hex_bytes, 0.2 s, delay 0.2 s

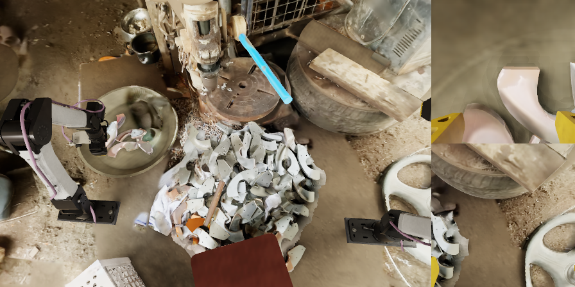R 570 558 320, 6 87 49, 100 -2 -9, 94. L -547 956 417, -31 95 4, -18 -10 98, 63. Camera 1021, -4 92 39, 100 4 0

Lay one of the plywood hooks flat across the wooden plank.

8008008008008008000007FF7F984A7D88027EB580
